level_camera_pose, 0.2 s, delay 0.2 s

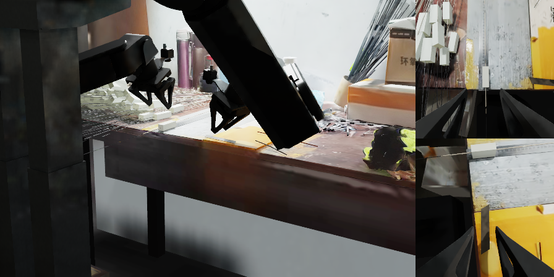R 33 346 1382, -38 87 32, 65 0 76, 38. L -123 306 1475, 26 88 40, 83 1 -56, 59. Camera 384, 0 26 97, 100 -1 0
R508586596462587532565500576038 L469577619526588540583501444059

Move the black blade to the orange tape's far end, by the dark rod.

R508587596462587532565500576038 L469577618526588540583500445060
